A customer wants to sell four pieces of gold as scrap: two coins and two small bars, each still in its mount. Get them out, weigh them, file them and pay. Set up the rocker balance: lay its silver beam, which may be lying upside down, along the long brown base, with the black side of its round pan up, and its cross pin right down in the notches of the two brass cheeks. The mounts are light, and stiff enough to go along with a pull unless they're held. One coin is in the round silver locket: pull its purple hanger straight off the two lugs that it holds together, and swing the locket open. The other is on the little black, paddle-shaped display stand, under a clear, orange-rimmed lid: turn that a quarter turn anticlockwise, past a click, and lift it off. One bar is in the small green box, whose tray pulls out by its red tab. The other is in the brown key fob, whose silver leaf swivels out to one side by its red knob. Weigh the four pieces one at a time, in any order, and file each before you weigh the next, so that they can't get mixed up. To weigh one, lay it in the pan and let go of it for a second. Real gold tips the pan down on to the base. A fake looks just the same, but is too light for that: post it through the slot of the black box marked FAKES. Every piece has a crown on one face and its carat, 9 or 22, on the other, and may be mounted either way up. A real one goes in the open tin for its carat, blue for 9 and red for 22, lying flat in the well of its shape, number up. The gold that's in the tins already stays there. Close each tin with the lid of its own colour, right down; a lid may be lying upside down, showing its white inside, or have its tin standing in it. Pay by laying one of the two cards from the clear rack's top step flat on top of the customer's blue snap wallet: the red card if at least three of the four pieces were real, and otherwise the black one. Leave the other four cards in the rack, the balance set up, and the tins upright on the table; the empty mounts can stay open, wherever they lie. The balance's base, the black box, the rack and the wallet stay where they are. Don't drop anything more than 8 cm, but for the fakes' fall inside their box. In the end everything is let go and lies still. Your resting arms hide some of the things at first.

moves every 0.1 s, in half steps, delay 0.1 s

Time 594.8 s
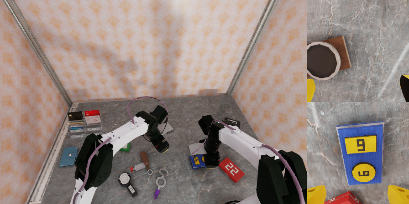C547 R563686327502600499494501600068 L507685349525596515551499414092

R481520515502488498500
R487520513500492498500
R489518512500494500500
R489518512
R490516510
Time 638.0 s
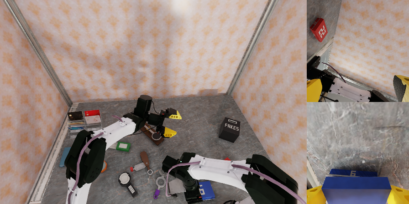C547 R544697292526596493490510599064 L529649349597516480523410537078

R504498496
R510498492
R515498489
R519498487
R525498483
R529498479
R529498479
R527498479496500494500
R529498481494500492500
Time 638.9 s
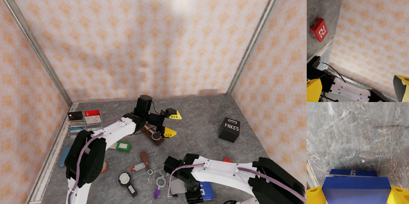C547 R544697292523597495490507599064 L529649349597516480523410537078

R529498481494500492500
R529498481494500492500
R527498479494500492500
R527498481494500490500
R523498483494500490500
R521498485494500490500
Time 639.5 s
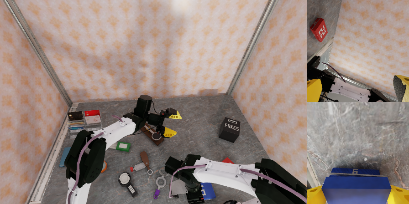C547 R544696292522597495490507599064 L529649349597516480523410537078

R521498487494500490500
R521498487494500492500
R521498487494500490500
R521498487494500490500
R519498487494500492500
R508494494496500494500
R508494494
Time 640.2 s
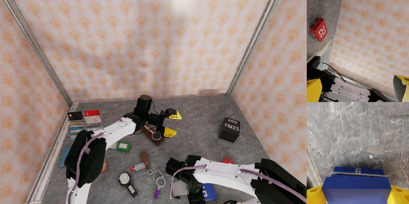C547 R546697290525597493490509599064 L529649349597516480523410537078

R506496496
hold
R496500504
R494500506
R494500506
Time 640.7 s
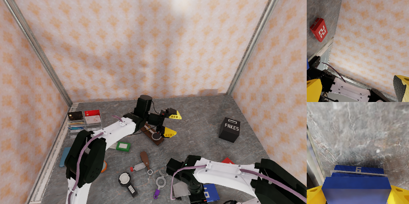C547 R548696289527596492490511599064 L529649349597516480523410537078

R494498506
R492498506
R492498506
R492500506
R494502504
R494504504
R494506504
R494506504
R494506504
R494508504506500506500
R494508504506500506500
R494508502508502508500
R494510502510502510500
R496510502512502511500
R496510502512500511500
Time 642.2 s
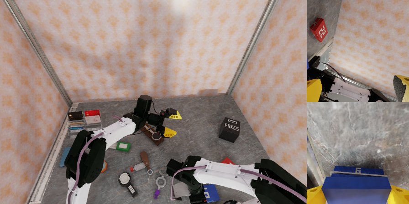C547 R548697289526596493490510599064 L529649349597516480523410537078

R496510502510500510500
R496508502510502510500
R496508502508502508515
R496508502508502506515
R494506502506500506510
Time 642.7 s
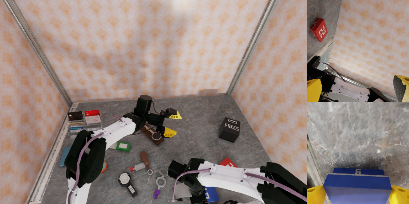C547 R549698289524597496490507599078 L529649349597516480523410537078

R490502506506500508500
R492500506506500506500
R494500506504500506500
R498492502
R500484500
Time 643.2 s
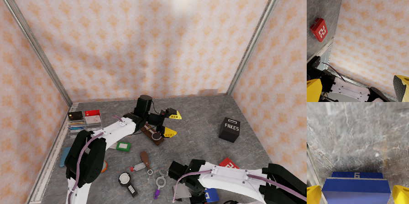C547 R547698289521598498490504599078 L529649349597516480523410537078

R500476500
R502470498
R518464501
R532458504
R544456506
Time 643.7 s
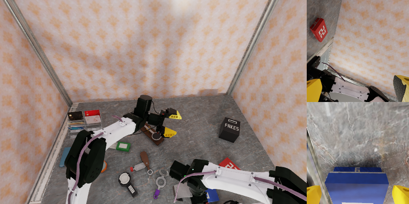C547 R548695289519598499491503600078 L529649349597516480523410537078

R552456506498498494500
R548464504496496492500
R544470502494494490500
R532478500494494492500
R522482501496494492500
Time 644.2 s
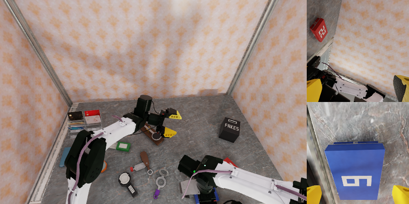C547 R555690290518598499493503600078 L529649349597516480523410537078

R516484501498494494500
R514486503498496494500
R512488503498496494500
R512488503498496494500
R508488504
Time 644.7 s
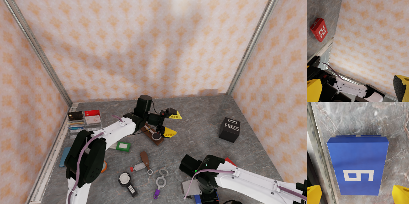C547 R556689290520598498491504599078 L529649349597516480523410537078

R504490504
R500494504
hold
hold
hold
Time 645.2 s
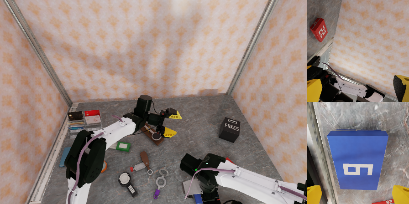C547 R557688290521598499489504599078 L529649349597516480523410537078

hold
L474498507506498508515
L445494513511494517515
L419490520517492523508
L403482523521490525500
